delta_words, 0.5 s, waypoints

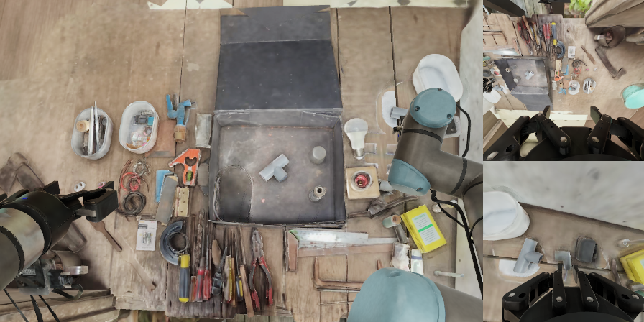R 340 993 274, 14 99 1, 7 0 -100, 27. L -306 591 114, 1 86 50, -100 0 2, 87. Camera 1029, -8 97 25, 100 9 0

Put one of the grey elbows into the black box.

R right 2 down 20 cw 1 open 3 L open 1
